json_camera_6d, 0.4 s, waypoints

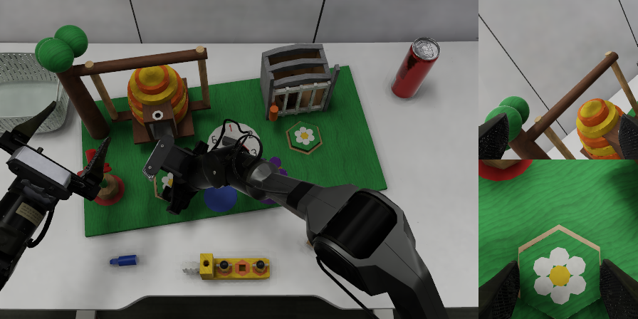R -131 43 920, -51 16 84, 35 -86 38, 59. L -234 -46 678, 36 -80 48, 77 55 33, 80. Camera 889, 0 -41 -91
{"right": {"position": [-0.131, 0.043, 0.920], "rotation": [-0.785, -0.484, -0.387, 0.345, -0.860, 0.376], "gripper": 0.059}, "left": {"position": [-0.234, -0.046, 0.678], "rotation": [0.530, -0.249, -0.810, 0.768, 0.547, 0.334], "gripper": 0.080}}

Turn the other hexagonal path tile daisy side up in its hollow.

{"right": {"position": [-0.132, 0.047, 0.926], "rotation": [-0.840, -0.472, -0.268, 0.358, -0.853, 0.380], "gripper": 0.018}, "left": {"position": [-0.233, -0.046, 0.678], "rotation": [0.529, -0.249, -0.811, 0.768, 0.547, 0.333], "gripper": 0.082}}
